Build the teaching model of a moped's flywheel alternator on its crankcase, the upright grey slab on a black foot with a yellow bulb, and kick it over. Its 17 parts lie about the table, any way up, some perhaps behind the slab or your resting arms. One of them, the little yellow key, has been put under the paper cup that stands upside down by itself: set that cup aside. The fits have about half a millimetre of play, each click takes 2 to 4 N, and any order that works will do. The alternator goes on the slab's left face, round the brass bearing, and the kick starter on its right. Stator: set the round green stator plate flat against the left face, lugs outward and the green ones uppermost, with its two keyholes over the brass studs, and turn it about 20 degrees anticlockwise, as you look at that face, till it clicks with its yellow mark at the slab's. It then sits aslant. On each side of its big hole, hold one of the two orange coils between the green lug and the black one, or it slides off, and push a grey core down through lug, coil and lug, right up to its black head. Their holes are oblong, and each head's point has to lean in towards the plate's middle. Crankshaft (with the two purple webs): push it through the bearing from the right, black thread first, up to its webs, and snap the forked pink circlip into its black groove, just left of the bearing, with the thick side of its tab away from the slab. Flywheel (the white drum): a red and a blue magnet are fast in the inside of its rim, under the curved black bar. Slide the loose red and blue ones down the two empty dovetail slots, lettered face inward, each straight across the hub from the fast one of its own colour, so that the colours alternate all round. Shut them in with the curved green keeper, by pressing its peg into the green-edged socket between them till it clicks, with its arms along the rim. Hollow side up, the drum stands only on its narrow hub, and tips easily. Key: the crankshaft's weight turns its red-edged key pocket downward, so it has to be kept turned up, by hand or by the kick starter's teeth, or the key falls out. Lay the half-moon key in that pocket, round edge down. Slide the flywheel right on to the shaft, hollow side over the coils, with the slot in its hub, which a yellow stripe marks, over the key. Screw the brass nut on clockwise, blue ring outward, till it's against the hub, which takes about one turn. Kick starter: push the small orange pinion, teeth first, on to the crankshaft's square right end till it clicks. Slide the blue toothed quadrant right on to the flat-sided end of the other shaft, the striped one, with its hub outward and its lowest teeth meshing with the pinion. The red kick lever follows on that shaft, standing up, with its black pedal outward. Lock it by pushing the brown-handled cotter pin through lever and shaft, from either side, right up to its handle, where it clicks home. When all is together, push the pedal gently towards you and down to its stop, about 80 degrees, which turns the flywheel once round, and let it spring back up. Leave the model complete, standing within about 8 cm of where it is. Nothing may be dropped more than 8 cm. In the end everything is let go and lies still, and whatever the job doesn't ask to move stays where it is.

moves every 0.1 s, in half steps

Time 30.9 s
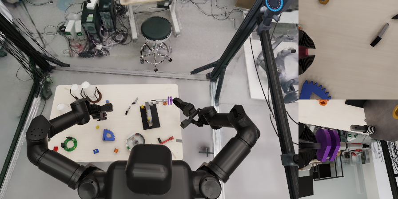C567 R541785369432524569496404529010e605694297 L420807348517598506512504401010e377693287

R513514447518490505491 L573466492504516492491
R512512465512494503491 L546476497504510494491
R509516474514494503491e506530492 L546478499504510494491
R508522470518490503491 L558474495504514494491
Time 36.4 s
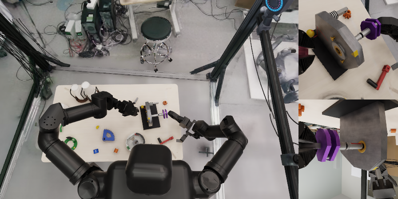C567 R532798352420500560499400500010e603718294 L477787349548588503457527414010e389690300

R488498499
R486498499
R484500497
R482500497
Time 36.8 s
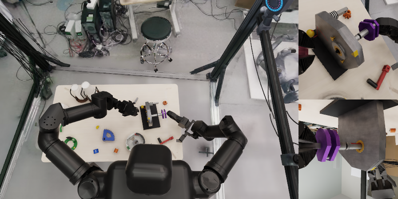C567 R530798352420500560499400500010e603719294 L477787349548588503457527414010e389690300

R482500497
R484500499
R482500499
R482500497
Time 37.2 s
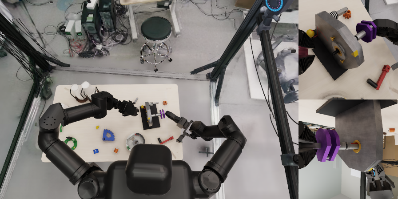C567 R527798352420500560499400500010e602719295 L477787349548588503457527414010e389690300

R484500497
R484500497
R482498497
R484500497
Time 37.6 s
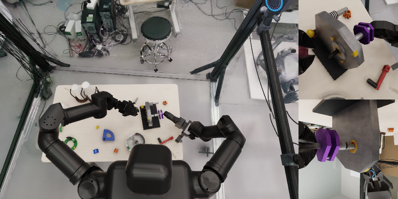C567 R524798351420500560499400500010e601719295 L477787349548588503457527414010e389690300

R484500497
R482500497
R486498497
R490500499
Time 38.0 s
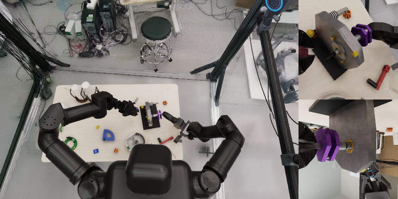C567 R522798351420500560500400500010e600720296 L477787349548588503457527414010e389690300

R492500500
R492500500
R492500500
R492498500
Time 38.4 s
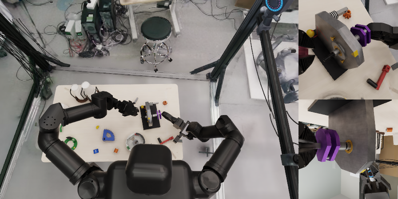C567 R521798351420500560499400500010e600720296 L477787349548588503457527414010e389690300

R492498498
R492500500
R492500500
R492500500
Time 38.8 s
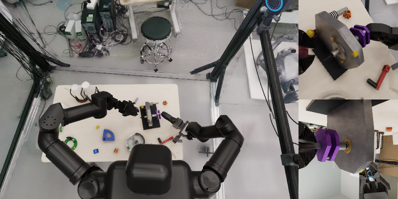C567 R520798351420500560500400500010e600720296 L477787349548588503457527414010e389690300

R492500500
R492500500
R492500500
R492500500
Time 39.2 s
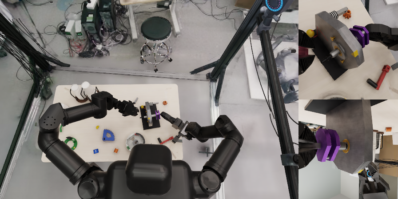C567 R519798351420500560500400500010e599720296 L477787349548588503457527414010e389690300

R492500500
R492500500
R490500499
R490500499
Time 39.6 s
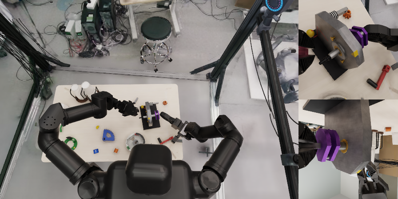C567 R518798350420500560500400500010e599721297 L477787349548588503457527414010e389690300

R488500497
R484500497
R482500497
R482500497
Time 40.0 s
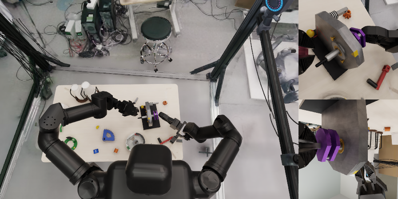C567 R515798350420500560500400500010e598721297 L477787349548588503457527414010e389690300

R484500497
R484500497
R482500497
R484500499
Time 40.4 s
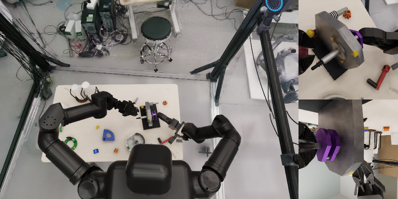C567 R513798350420500560500400500010e597722298 L477787349548588503457527414010e389690300

R486500499
R488500497
R488500497
R490500499
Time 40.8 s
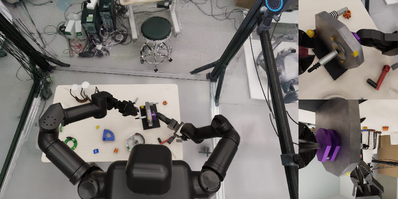C567 R511798349420500560500400500010e596722298 L477787349548588503457527414010e388690300

R494500500
R496500500
R496500500
R496500500
R496500500
R496500500
R496500500
R500500500
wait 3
L484494491501500484491
L469486482504498468491
L457492480502494464491
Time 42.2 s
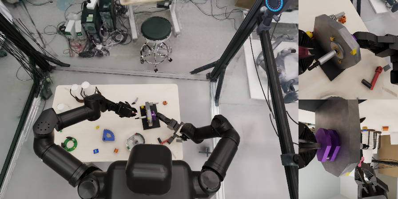C567 R511798349420500560500400500010e596722298 L474784347561579505462535414010e382693293

L467494476500494464491
L479494479500494464491
L485498479500494464491
L497502480502496466491
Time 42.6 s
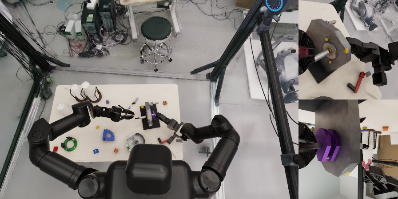C567 R511798349420500560500400500010e596722298 L471781342580560508475544414010e376700285

L503504482502496466491
L517504483500496464491
L523510483500494464491
L535512482500496466491
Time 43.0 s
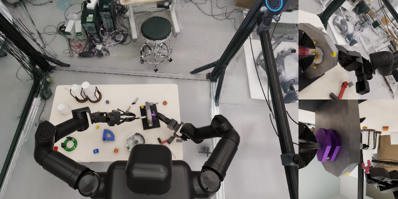C567 R511798349420500560500400500010e596722298 L475780340592536512491551414010e378709286

L541514484500496466491
L553516487500498466491
L555520487500498470491
L539516490501498480491
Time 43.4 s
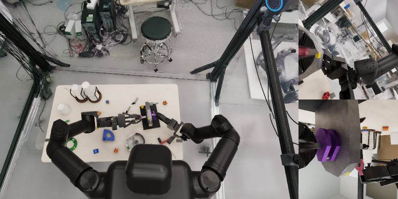C567 R511798349420500560500400500010e596722298 L486782337598514514504552415010e386720292

L530516496501498484491
L528512502501498486491
L530514498499500488491
L522512499499498490491
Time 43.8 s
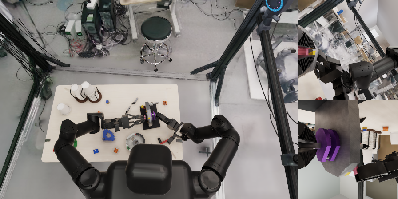C567 R511798349420500560500400500010e596722298 L491783337599505515511552415010e392728294

L516510499500498492491
L508512500
L506514506
L506514506500500498491
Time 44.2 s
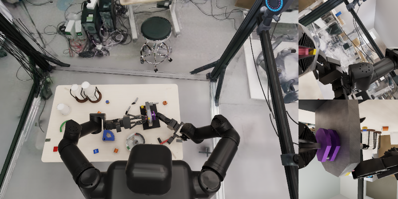C567 R511798349420500560500400500010e596722298 L493785338599502515512552415010e395731294

L506514506
L504514506500498498491
L502508504
L502504498
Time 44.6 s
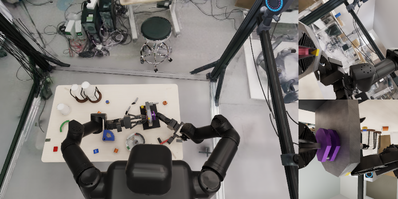C567 R511798349420500560500400500010e596722298 L493787339599500516514552416010e398734295

hold
hold
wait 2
L500508502498502498491
L498512504
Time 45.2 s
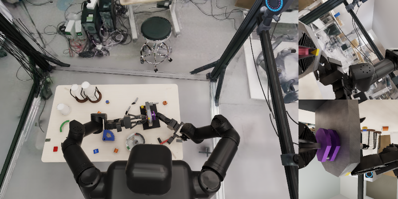C567 R511798349420500560500400500010e596722298 L493788339599499515514551415010e399735295

L498514504
L500508502
L500504502
L500504502
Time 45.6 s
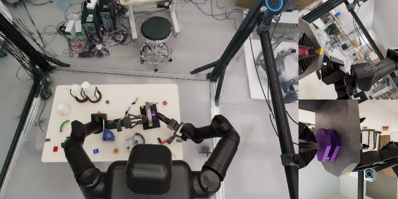C567 R511798349420500560500400500010e596722298 L493789339599500515513551415010e401737295

L500504504
L500504504
L500506504
L500508504
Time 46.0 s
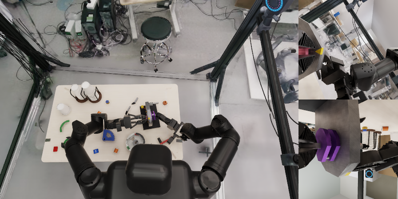C567 R511798349420500560500400500010e596722298 L493789339599499515513551415010e402738295

L500508506
L500510506
L500500500500500500491
L500500500
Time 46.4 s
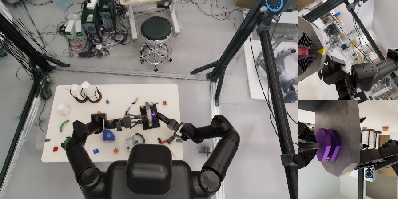C567 R511798349420500560500400500010e596722298 L493790339599499515513551415010e402738295

hold
hold
hold
hold
L502498500500498502491
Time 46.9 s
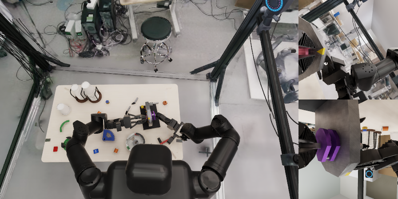C567 R511798349420500560500400500010e596722298 L493790340599499515514551415010e402738295

L502498498
L502498498500500502491
L502502500
L500502502
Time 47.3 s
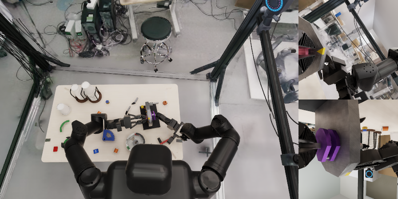C567 R511798349420500560500400500010e596722298 L493790340599500516513551415010e401737295

hold
L500502502500498500491
hold
L502502502500496498491
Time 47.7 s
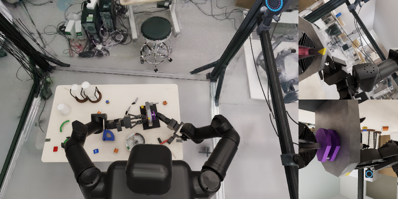C567 R511798349420500560500400500010e596722298 L493790340599500516514551415010e401738295

L502502502
hold
L502502500
L502502500500502502491
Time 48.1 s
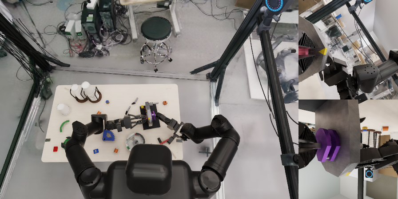C567 R511798349420500560500400500010e596722298 L493791340598499517515551415010e402738295

L500502500
L500502502
L500502502500502502491
hold
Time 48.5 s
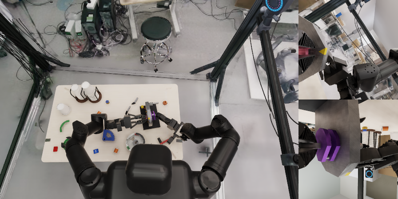C567 R511798349420500560500400500010e596722298 L493791340599500516514551415010e402738295

L500504502
L502504502
L502504502
L500506502
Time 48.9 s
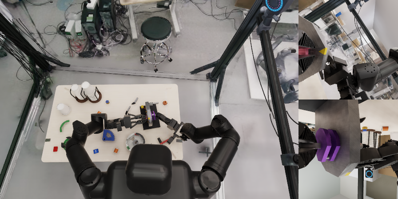C567 R511798349420500560500400500010e596722298 L493791340599500516513551415010e402738295

L500506502500498500491
L500506504
L500506504500498498491
L500504504e501512490
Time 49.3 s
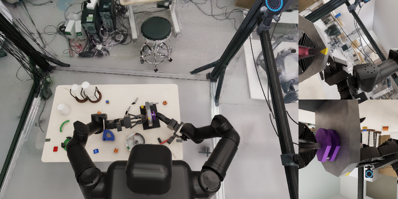C567 R511798349420500560500400500010e596722298 L493791340599499516514551415010e403739295

L500506504e496508492
L500504504
L502504504
L502504502500500502491
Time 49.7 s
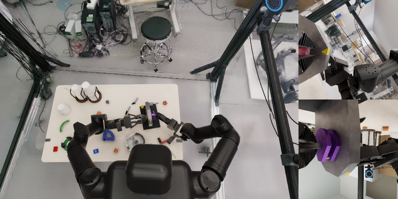C567 R511798349420500560500400500010e596722298 L493792341599499517515551415010e403741294

L502504502
L500504502
hold
L500504502
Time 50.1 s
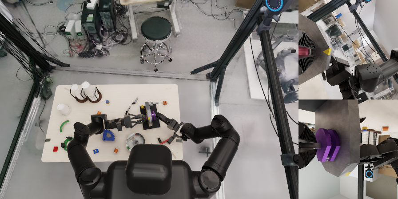C567 R511798349420500560500400500010e596722298 L493793341599500517514551415010e404741294

hold
hold
hold
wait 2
R500500500500500500516 L500502502500500502516
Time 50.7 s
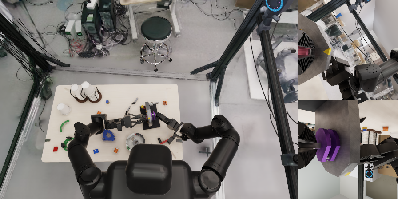C567 R511798349420500560500400500011e596722298 L493793341599499516514551415010e404741294

R500500500500500500516 L500502502500500502516
R500500500500500500514 L500502502500500500514
R502500500500500500507 L498500500500500500506
hold
